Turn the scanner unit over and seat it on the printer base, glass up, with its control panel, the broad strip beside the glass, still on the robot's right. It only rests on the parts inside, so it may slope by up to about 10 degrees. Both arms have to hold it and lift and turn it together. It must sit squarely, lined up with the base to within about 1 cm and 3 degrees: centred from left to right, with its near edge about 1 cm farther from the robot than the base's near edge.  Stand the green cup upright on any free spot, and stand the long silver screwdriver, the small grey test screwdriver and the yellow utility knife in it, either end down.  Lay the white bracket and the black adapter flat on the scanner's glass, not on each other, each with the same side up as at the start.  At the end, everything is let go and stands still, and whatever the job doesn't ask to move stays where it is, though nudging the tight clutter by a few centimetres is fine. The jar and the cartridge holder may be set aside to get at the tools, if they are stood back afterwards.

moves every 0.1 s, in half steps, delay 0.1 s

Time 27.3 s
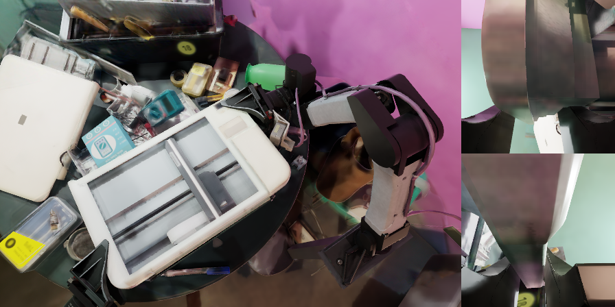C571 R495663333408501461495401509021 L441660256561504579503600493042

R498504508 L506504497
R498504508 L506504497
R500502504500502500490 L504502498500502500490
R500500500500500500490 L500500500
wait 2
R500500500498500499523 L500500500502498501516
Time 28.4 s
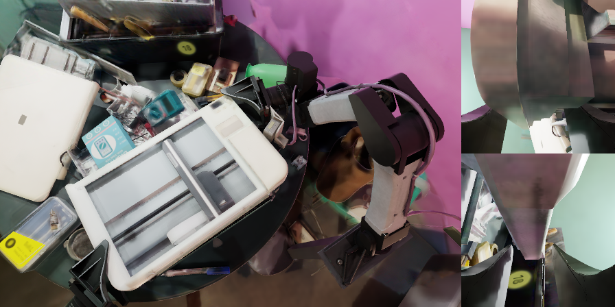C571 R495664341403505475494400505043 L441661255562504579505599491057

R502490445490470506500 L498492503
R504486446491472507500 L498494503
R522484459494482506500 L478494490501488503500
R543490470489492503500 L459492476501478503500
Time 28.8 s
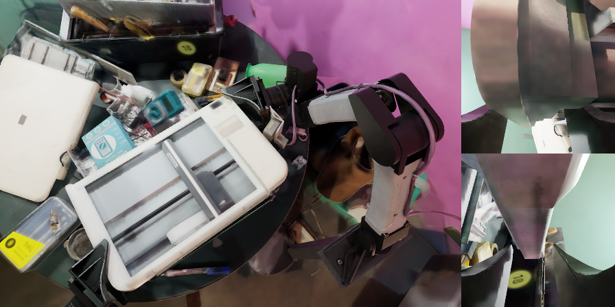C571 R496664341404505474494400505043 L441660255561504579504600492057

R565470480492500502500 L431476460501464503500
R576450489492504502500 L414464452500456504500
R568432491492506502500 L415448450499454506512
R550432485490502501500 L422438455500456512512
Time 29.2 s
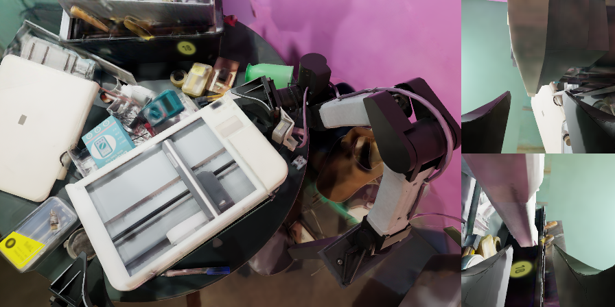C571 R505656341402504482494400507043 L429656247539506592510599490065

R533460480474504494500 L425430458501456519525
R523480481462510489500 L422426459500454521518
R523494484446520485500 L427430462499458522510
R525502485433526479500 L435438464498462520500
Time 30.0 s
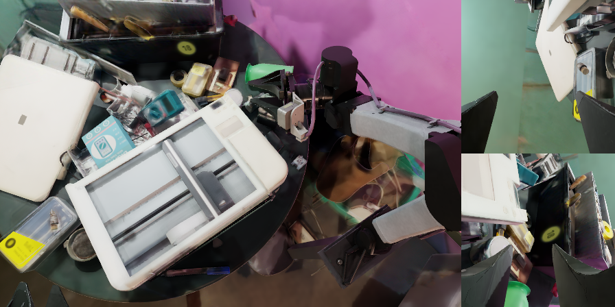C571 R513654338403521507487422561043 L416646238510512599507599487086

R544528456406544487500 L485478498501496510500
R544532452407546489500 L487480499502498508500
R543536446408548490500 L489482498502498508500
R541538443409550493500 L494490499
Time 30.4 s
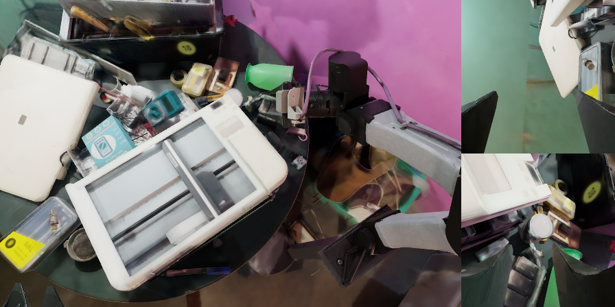C571 R521659333410538520502458591043 L415644238509512599504599488086

R538540443412556492500 L496494500
R536542442415560492500 L497494501
R533544448421566488500 L497496501
R533548452426572484500
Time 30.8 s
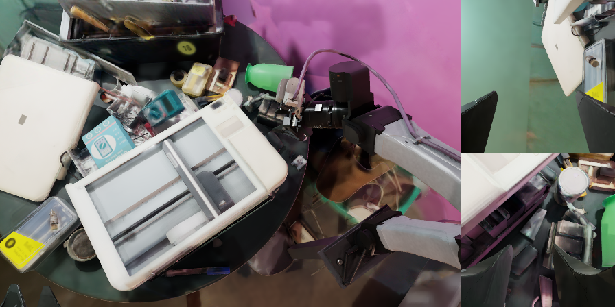C571 R527666325423557528530495595043 L414643238508511599502599489086

R530550464439578478500
R530550476450582475500
R522540490467580474500
R517532503477576475500
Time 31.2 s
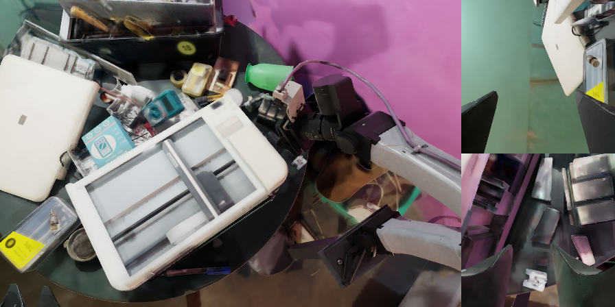C571 R533675319448577536564508576043 L414643238508511599502599488086

R507522511488562481500
R502516517495552485500
R496504514496534495500
R492500509496520502500
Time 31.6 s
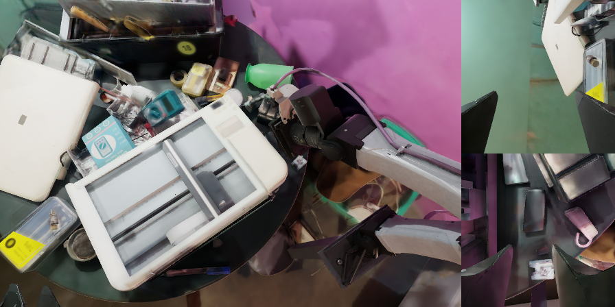C571 R535679320470584545583499556043 L414643238508511599502599488086

R487496506496510507500
R483496502495502509500
R479498500494498510500
R479498500494498510500
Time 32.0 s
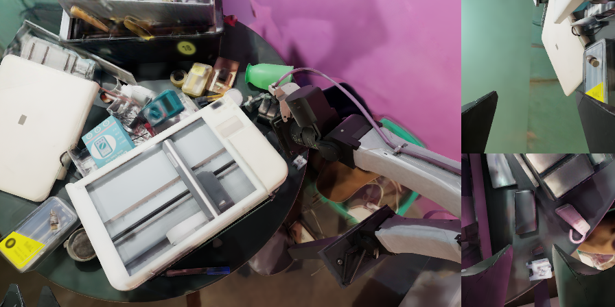C571 R536678321474584548586498551043 L414643238508511599502599488086

R481498496492496509500
R483498497495496509500
R488498497496496507500
R495500497497498505500
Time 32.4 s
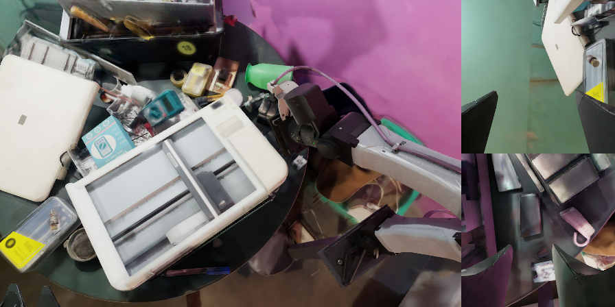C571 R534678321470584546585501552043 L414643238508511599502599488086

hold
hold
hold
hold
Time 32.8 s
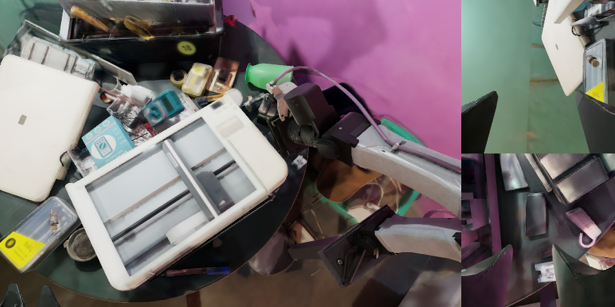C571 R533678321469584545585503553043 L414643238508511599502599488086

hold
R498518508495500493500
R493534512489498487500
R491546516484498484500
R495548513484498484500
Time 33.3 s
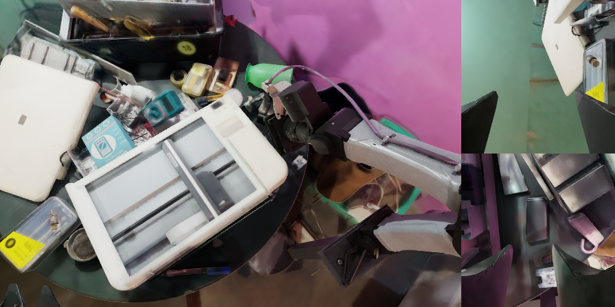C571 R532684323473588540585502553043 L414643238508511599502599488086

R497542510488498486500
R499538509489498487500
R502532504492498490500
R505526503493498491500
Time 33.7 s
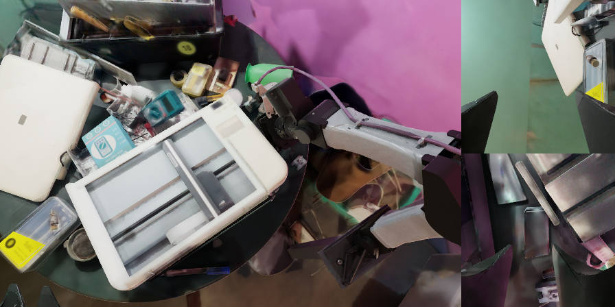C571 R531690324478591534585501553043 L414643238508511599502599488086

R505524503493498491500
R501522505493498491500
R503516502495498493500
R505510499499496495500
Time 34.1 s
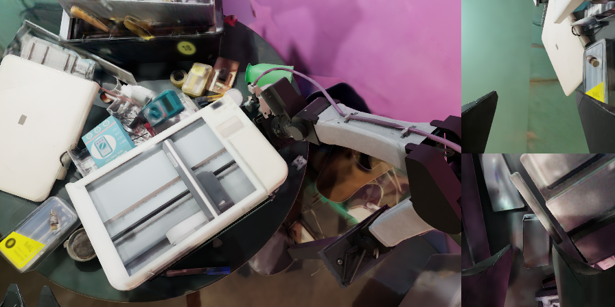C571 R530692325480593532585501553043 L414643238508511599502599488086

R507506500
R507506500
R508506498
R506506497
R508506498
R505506499
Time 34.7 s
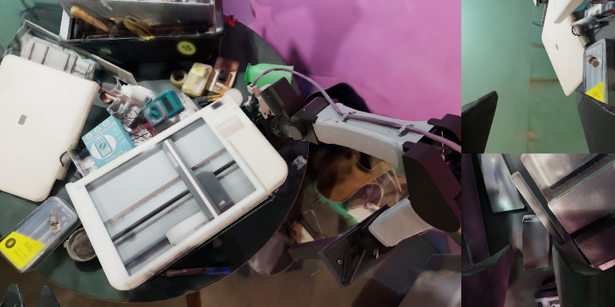C571 R530692325480593532584500554043 L414643238508511599502599488086

R505506499
R504504498
R504504498
R504504498
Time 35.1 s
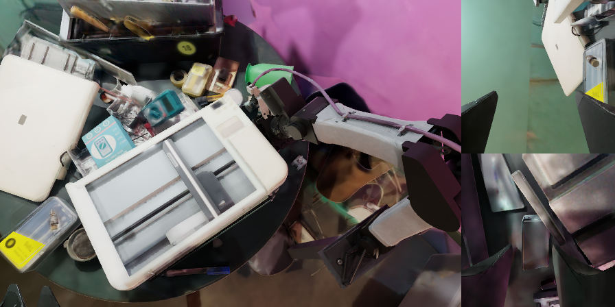C571 R530692325480593532584500554043 L414643238508511599502599488086

R504504498
R504504498
R504504498
R504504498
R504504498
R504504498
R504504498
R504504498498502499460
R502504497498502499460
R500502496498500499473
R499502495498500499473
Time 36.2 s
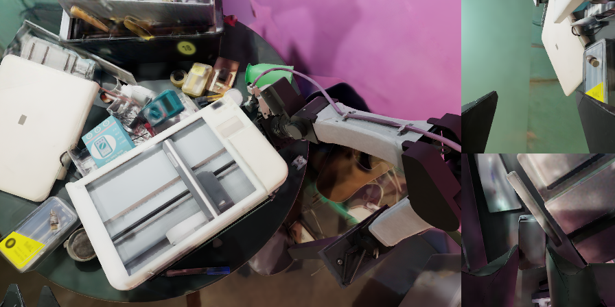C571 R531692325481593532584499554028 L414643238508511599502599488086

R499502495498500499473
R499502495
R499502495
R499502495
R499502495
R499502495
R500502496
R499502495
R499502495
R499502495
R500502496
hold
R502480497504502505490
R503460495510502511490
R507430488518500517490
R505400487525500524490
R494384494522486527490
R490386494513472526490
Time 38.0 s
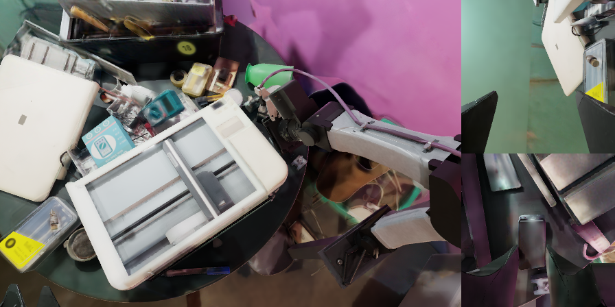C571 R534682320475590536583501556028 L414643238508511599502599488086

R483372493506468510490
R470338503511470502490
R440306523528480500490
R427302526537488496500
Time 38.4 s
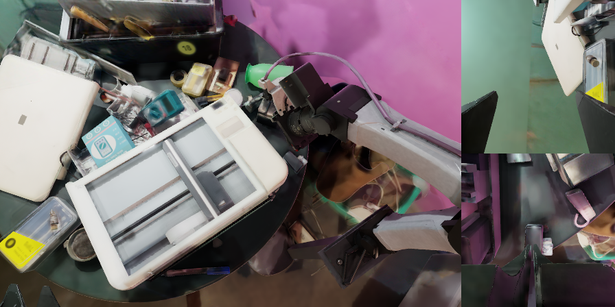C571 R532661317476592530575499566000 L414643238508511599502599488086

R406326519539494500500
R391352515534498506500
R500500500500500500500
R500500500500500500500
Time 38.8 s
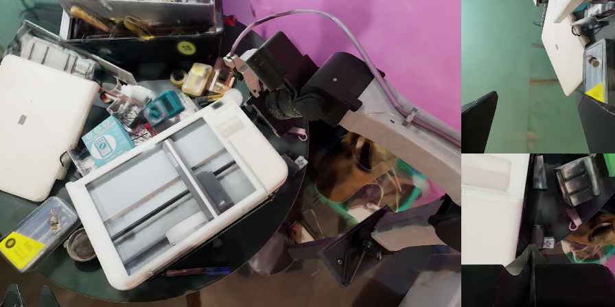C571 R519646318475589537571491570000 L414643238508511599502599488086

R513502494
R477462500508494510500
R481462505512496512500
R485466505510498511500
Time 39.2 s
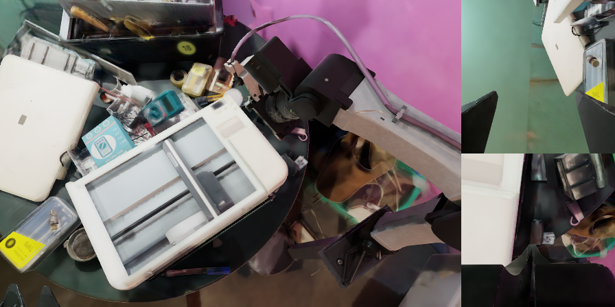C571 R524650317481592533572490569000 L414643238508511599502599488086

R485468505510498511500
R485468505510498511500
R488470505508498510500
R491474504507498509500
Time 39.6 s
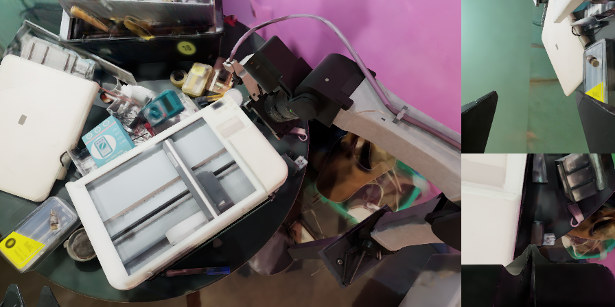C571 R522649317479592534571491569000 L414643238508511599502599488086

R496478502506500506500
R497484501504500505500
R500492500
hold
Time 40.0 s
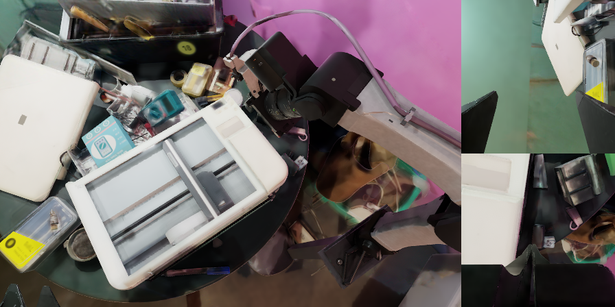C571 R522646318476590537572491569000 L414643238508511599502599488086

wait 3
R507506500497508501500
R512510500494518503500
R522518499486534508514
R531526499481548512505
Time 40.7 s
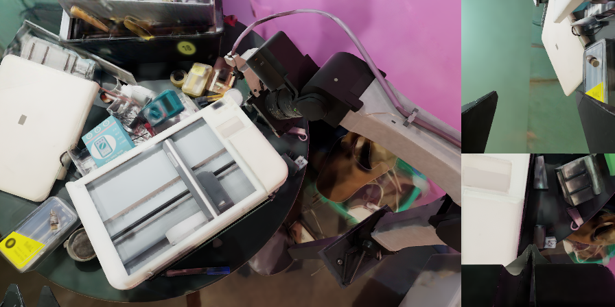C571 R522646318476590537575493566003 L414643238508511599502599488086

R541538496474564517507
R545546491467574520500
R544552489464584523519
R540552487462588526515
